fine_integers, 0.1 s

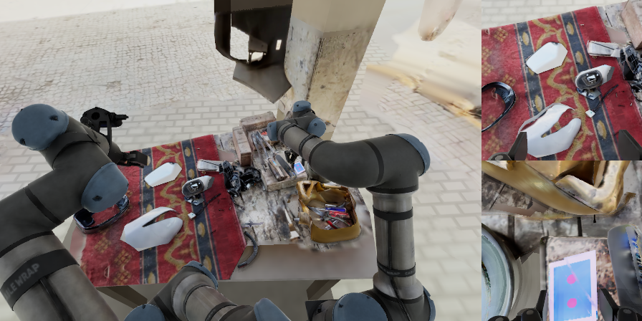R 665 -288 80, -26 -6 -96, -23 97 0, 53. L 374 335 474, 46 -1 -89, -1 -100 1, 87. Camera -73 33 1000, 65 -3 -76, -5 -100 0
66539,-28770,8033,3302,-28544,481,5257,37438,33494,47369,30413,-161,7432,8696

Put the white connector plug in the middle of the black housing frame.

66750,-28708,8972,3301,-28557,479,5215,37697,33124,46084,30426,1003,7316,8760
